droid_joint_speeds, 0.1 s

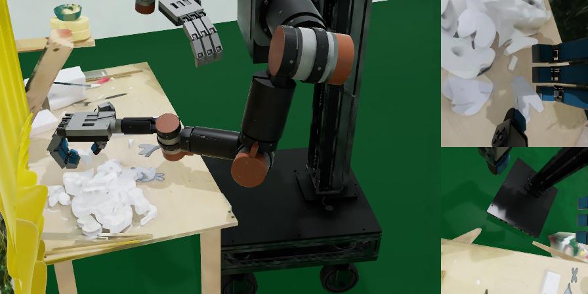R joints 159 -68 7 82 -29 59 -87, 281 -170 148, -5 -13 -99, -9 -99 13, 139, tips -101 -33 150, -163 -199 128, -133 -217 126, -103 -233 125. L joints -102 -86 -67 80 -119 11 -67, 653 253 22, 4 1 -100, 95 32 4, 24, tips -100 66 136, -96 110 133, -63 114 123, -35 125 114. Torso joints 440. Base. Camera 471 1850 1107, -11 -82 -56, -99 13 0

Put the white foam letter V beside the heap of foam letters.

[0.00, 0.00, 0.00, 0.00, 0.00, 0.00, 0.00, 0.00, 0.000, 0.000, 0.000, 0.000, 0.000, 0.000, 0.000, 0.000, 0.000, 0.000, 0.000, 0.000, 0.10, -0.09, -0.18, -0.02, 0.20, -0.19, -0.05, 0.85, 0.000, 0.000, 0.000, 0.000, 0.000, 0.000, 0.000, 0.000, 0.000, 0.000, 0.000, 0.000, 0.000, 0.000, 0.000, 0.00]
